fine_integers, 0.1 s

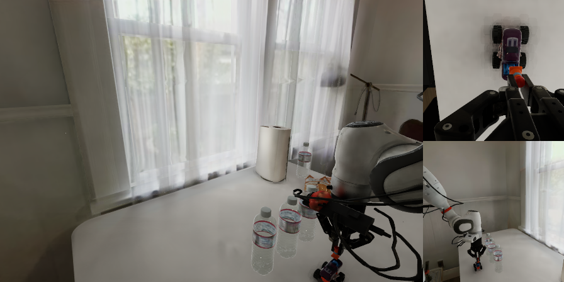R 347 96 90, 0 -1 -100, 100 -1 0, 12. Camera 176 628 536, 78 -55 -29, -58 -82 -1
34670,9555,9038,22222,22102,-31,1162

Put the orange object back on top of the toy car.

34438,10451,8858,22663,21789,98,0
